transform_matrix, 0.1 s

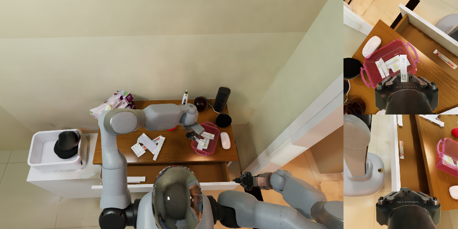R 178 -344 62, 26 46 -85, 96 -8 25, 0. L 410 -154 121, 2 -27 -96, -63 75 -22, 18. Camera -100 25 1240, 52 -3 -85, -5 -100 1
right matrix: -0.048 0.964 0.260 0.178 0.883 -0.080 0.462 -0.344 0.466 0.252 -0.848 0.062; gripper: 0.000
left matrix: -0.779 -0.626 0.020 0.410 -0.608 0.748 -0.266 -0.154 0.151 -0.220 -0.964 0.121; gripper: 0.018

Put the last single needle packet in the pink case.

right matrix: -0.049 0.964 0.261 0.178 0.883 -0.080 0.462 -0.344 0.466 0.253 -0.848 0.062
left matrix: -0.863 -0.506 0.008 0.415 -0.484 0.820 -0.306 -0.195 0.148 -0.268 -0.952 0.111; gripper: 0.011
